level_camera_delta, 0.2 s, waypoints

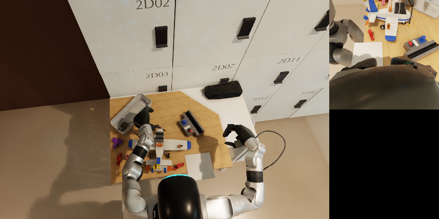R 271 919 336, -76 64 -6, -8 1 100, 23, tips -29 68 130, -28 98 125, -56 43 54. L -54 991 478, 55 75 37, -37 -18 91, 69, tips 11 43 131, 8 121 134, 43 42 58. Camera 1115, 0 88 47, 100 0 0

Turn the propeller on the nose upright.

R500500500500500500506t500501500i500499500 L497500500500499501505t500501500i500499500
